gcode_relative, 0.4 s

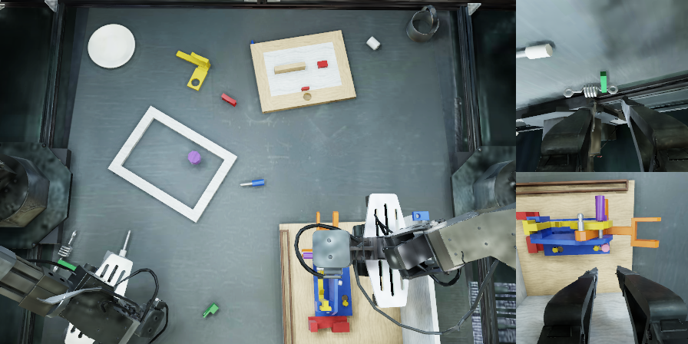R -104 -153 157, 0 25 -97, 100 2 1, 17. L -157 319 58, 24 56 -79, -91 41 2, 25. Camera -122 3 857, 20 0 -98, 1 -100 0

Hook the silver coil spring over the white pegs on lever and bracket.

T2 G91 G1 X6.1 Y10.6 Z-15.4 A0.0 B-0.5 C-0.4 S26.0
